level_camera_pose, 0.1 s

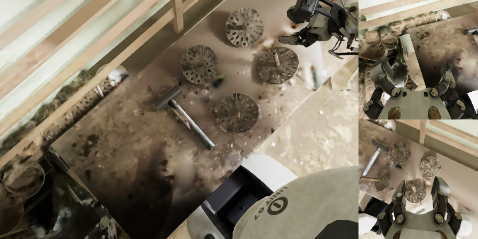R 252 639 368, -70 65 30, 36 -3 93, 67. L -279 680 -123, -38 57 73, 89 1 45, 120. Camera 849, -4 98 19, 100 5 0
R563660342430565530536497593067 L430670219462557573589501545120

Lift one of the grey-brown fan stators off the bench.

R569666338431569523530497595067
